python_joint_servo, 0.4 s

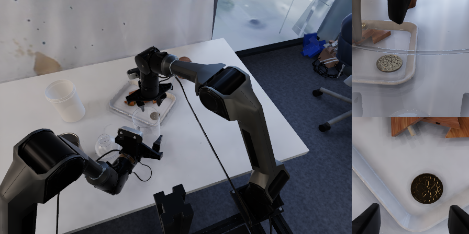R joints 20 123 -99 2 63 19, 405 -81 82, 10 5 -99, 13 -99 -3, 55. L joints -59 123 -38 -16 -63 0, 301 -44 53, 71 -61 -34, -65 -76 -1, 82. Camera -119 -6 718, 56 -19 -81, -31 -95 0
right.servo_j([0.352, 2.153, -1.726, 0.027, 1.106, 0.324])
right.gripper.move(0.055)
left.servo_j([-1.032, 2.146, -0.664, -0.271, -1.097, 0.000])
left.gripper.move(0.082)

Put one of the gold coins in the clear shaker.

right.servo_j([0.344, 2.161, -1.719, 0.019, 1.117, 0.328])
left.gripper.move(0.072)
